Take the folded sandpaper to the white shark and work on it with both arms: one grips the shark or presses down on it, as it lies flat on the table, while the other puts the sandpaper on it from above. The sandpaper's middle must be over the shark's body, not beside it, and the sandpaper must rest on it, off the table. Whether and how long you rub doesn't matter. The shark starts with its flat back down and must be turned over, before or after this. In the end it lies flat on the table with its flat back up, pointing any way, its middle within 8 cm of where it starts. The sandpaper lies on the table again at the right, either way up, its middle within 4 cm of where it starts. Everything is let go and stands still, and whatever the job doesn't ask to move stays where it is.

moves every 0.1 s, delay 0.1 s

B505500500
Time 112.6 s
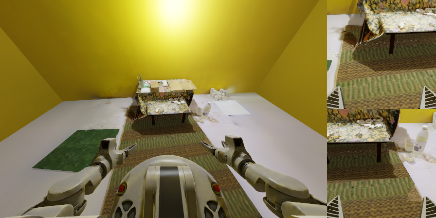C539 R573629329500563577600499500119e554584184 L440631327502563578600498499119e434579181 E500539

B510500500
B515500500
B519500500
B521500500
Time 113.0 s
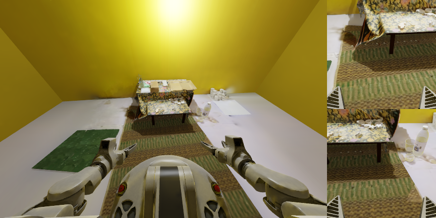C539 R573629330500563577600499500119e554584185 L440631328502563578600498499119e434579182 E500539

B522500500
B523500500
B523500500
B523500500
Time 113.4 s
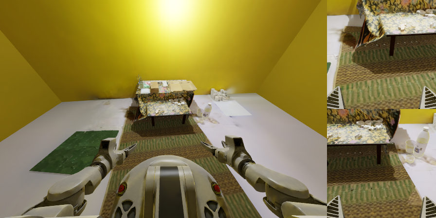C540 R577632329499563577600499501119e559587184 L444635327501563578600498500119e440582180 E500539

B523500500
B523500500
B523500500
B522500500
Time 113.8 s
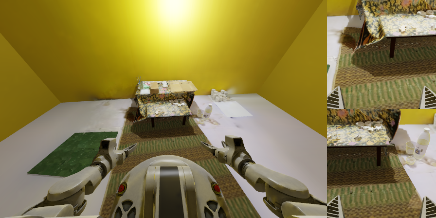C539 R571633328501563577600499499119e550588183 L438635328503563578600498498119e430583181 E500539

B522500500
B522500500
B523500500
B523500500
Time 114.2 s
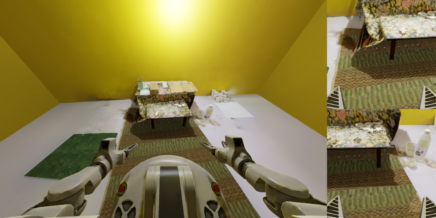C539 R573630333499563577600499502119e556585188 L440633330500563578600498501119e436580183 E500539

B523500500
B523500500
B523500500
B523500500
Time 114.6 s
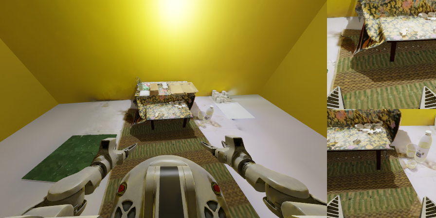C539 R573632327500563577600499501119e555587182 L441635325501563578600498500119e435582178 E500539

B523500500
B523500500
B522500500
B522500500
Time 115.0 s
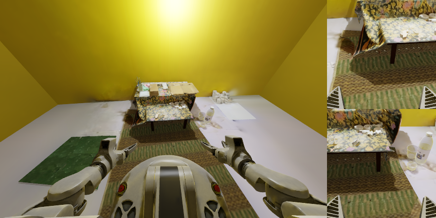C539 R577632335500563577600499501119e558587190 L444634333501563578600498500119e439582186 E500539

B522500500
B522500500
B523500500
B523500500
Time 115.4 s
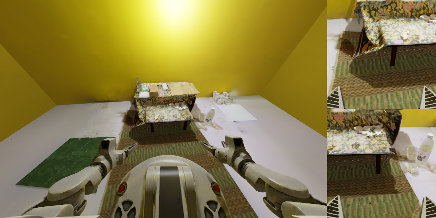C539 R574631329500563577600499501119e556586184 L442634327501563578600498500119e437581180 E500539

B523500500
B523500500
B523500500
B523500500
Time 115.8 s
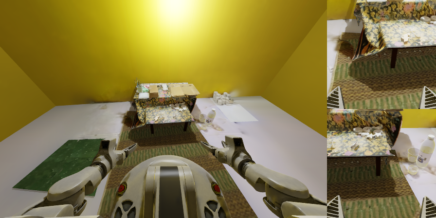C539 R576629330499563577600499502119e559584185 L444631327501563578600498500119e439579180 E500539

B523500500
B523500500
B522500500
B522500500
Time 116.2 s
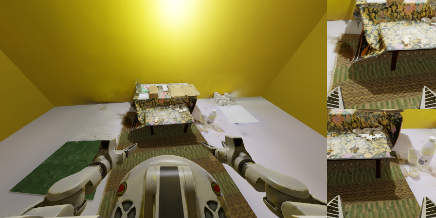C539 R574630331499563577600499501119e556585186 L441632328501563578600498500119e436580181 E500539

B522500500
B522500500
B523500500
B523500500
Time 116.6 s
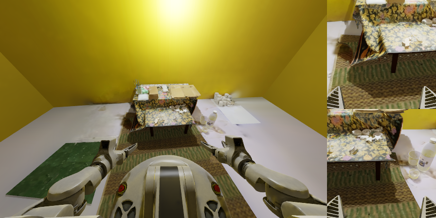C539 R575631329500563577600499501119e556586184 L442633327501563578600498500119e437581180 E500539

B523500500
B523500500
B523500500
B523500500
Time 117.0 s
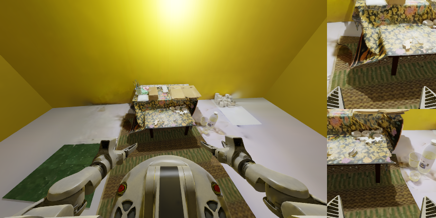C539 R570631328500563577600499501119e551586183 L437633327501563578600498499119e431581180 E500539

B523500500
B523500500
B522500500
B522500501
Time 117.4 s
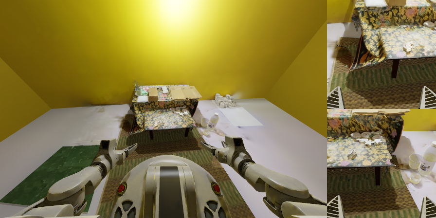C539 R574632330500563577600499500119e554587185 L441634329502563578600498499119e435582182 E500539

B522500500
B522500500
B523500500
B523500500
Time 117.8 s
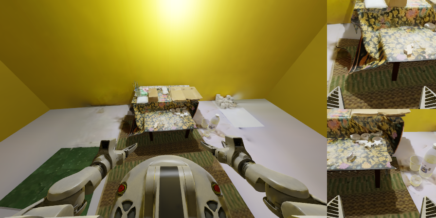C539 R579629330498563577600499503119e564584185 L446632325499563578600498502119e444579178 E500539

B523500500
B523500500
B523500500
B523500500
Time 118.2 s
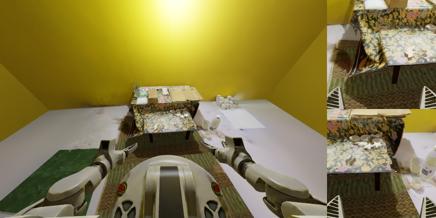C539 R574632330500563577600499501119e556587185 L441634328501563578600498500119e436582181 E500539

B523500500
B523500500
B522500500
B522500500
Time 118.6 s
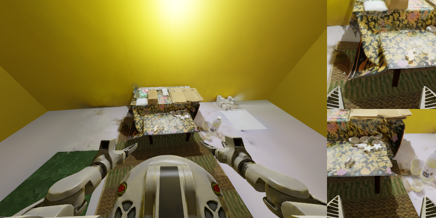C539 R574631330500563577600499500119e554586185 L441634328502563578600498499119e435581181 E500539

B522500500
B522500500
B523500500
B523500500
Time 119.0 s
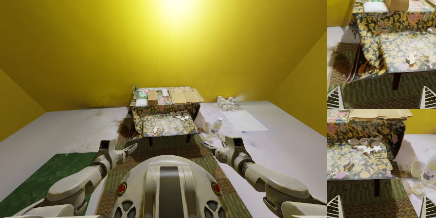C539 R574631330500563577600499500119e554586185 L441633328502563578600498499119e435581181 E500539

B523500500
B523500500
B523500500
B523500500
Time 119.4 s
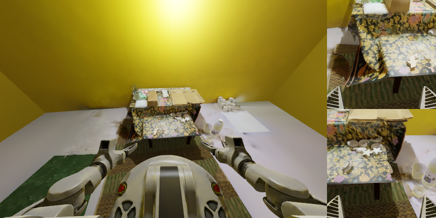C540 R572628325501563577600499500119e552583180 L439630324502563578600498499119e432578177 E500539

B523500500
B523500500
B523500500
B522500500
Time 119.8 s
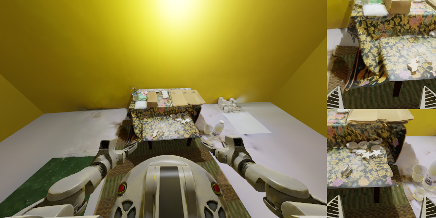C539 R574632332499563577600499502119e557587187 L441634328500563578600498501119e438582181 E500539

B522500500
B522500500
B522500500
B523500500
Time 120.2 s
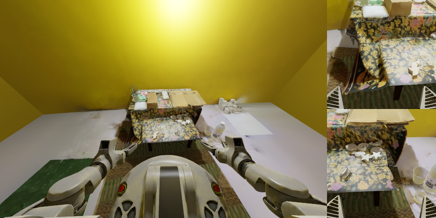C539 R576630330500563577600499501119e558585185 L443632328501563578600498500119e438580181 E500539

B523500500
B518500500
B513500500
B508500500
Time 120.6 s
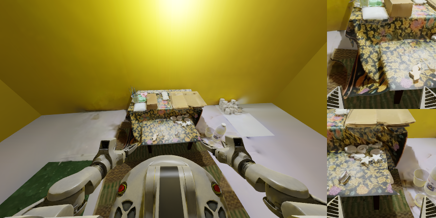C539 R575631329500563577600499501119e557586184 L442633327501563578600498500119e437581179 E500539

hold
hold
hold
hold
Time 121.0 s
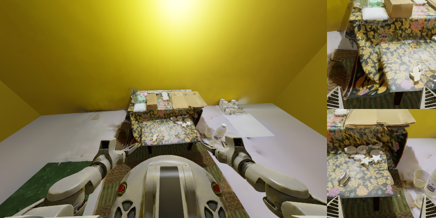C539 R572631329500563577600499501119e555587185 L439633327501563578600498500119e433581180 E500539

R499501508499491499462 L503503505499504500460
R497502516498482498462 L505506510499507501460
R491508533497478498481 L514514519499509501469
R485514545497478498505 L521523525499509500494
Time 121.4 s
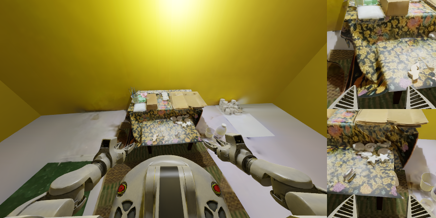C539 R570634334486566574598499520078e567592194 L441636330506564576600499492072e429584185 E500539

R483520552498478497500 L524528529499509500500
R481524551498478497500 L524529530499509501500
R477527549498478497500 L523528530499510501500
R478528548499478497500 L522528530499509501500
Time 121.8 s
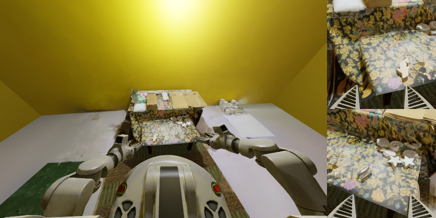C539 R561645352467570563587498549079e588598218 L451649340516567573598499480068e422592199 E500539

R478529546499478498500 L522529530500509502500
R479530545498478498500 L522529530500509502500
R480529545499479497500 L521530530499509501500
R482528547500479497500 L521529531499509501500
